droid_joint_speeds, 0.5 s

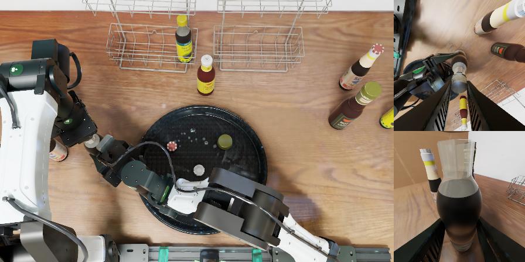R joints 68 132 67 53 14 3, 263 277 97, 58 79 -20, 80 -60 0, 51. L joints 6 90 87 -87 1 -116, 267 280 218, 1 0 -100, 84 55 0, 28. Camera 28 30 896, 34 1 -94, 0 -100 0

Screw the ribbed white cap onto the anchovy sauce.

[0.00, 0.00, 0.00, 0.00, 0.00, 0.00, 0.90, 0.01, -0.03, -0.18, 0.15, 0.00, 0.01, 0.70]
